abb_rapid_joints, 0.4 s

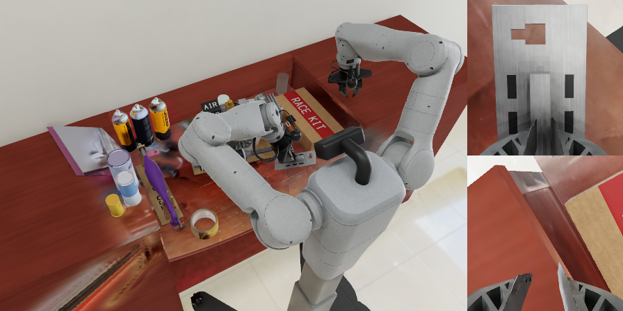R joints -114 63 94 -91 26 -47 64, 399 -382 228, -7 -26 -96, 52 82 -26, 24. L joints 157 71 -146 -99 -60 10 -42, 330 -96 99, -18 -46 -87, -83 55 -12, 12. Camera -363 525 1178, 57 -31 -76, -48 -88 0
T_ROB_R: MoveAbsJ [-114.4,63.4,93.8,-90.6,25.8,-46.9,63.5], vmax, fine, tool0;
T_ROB_R: g_MoveTo 23.8;
T_ROB_L: MoveAbsJ [156.9,70.8,-145.8,-99.2,-60.4,10.3,-42.3], vmax, fine, tool0;
T_ROB_L: g_MoveTo 11.8;

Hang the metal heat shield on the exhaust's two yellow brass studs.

T_ROB_R: g_MoveTo 24.9;
T_ROB_L: MoveAbsJ [156.1,55.3,-145.8,-110.2,-56.0,-0.4,-41.4], vmax, fine, tool0;
T_ROB_L: g_MoveTo 0.0;
